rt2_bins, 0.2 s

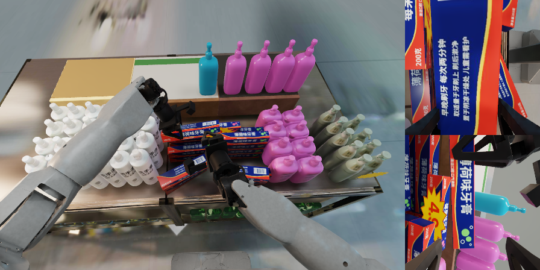R 491 29 350, 87 27 -41, 39 16 91, 65. L 570 134 285, -18 -41 -89, -98 -4 21, 52. Base. Head 0 58. Camera 161 61 934, 52 -2 -85, -2 -100 1

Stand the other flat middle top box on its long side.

0 128 128 127 127 129 128 68 128 128 129 128 128 128 178 128 128 128 128 128
